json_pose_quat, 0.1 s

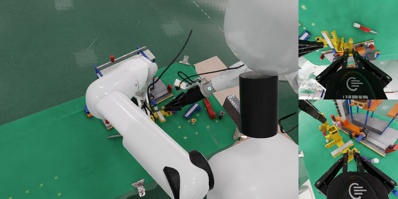R 489 -32 81, 34 62 -71, 74 -64 -20, 19. L 497 121 148, 24 -2 -97, 13 99 1, 16. Camera -133 351 1196, 52 -24 -82, -42 -91 0
{"right": {"position": [0.489, -0.032, 0.081], "rotation": [0.239, -0.855, -0.353, -0.296], "gripper": 0.019}, "left": {"position": [0.497, 0.121, 0.148], "rotation": [0.120, 0.067, 0.991, -0.001], "gripper": 0.016}}

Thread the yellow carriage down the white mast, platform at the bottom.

{"right": {"position": [0.488, -0.035, 0.084], "gripper": 0.025}, "left": {"gripper": 0.000}}
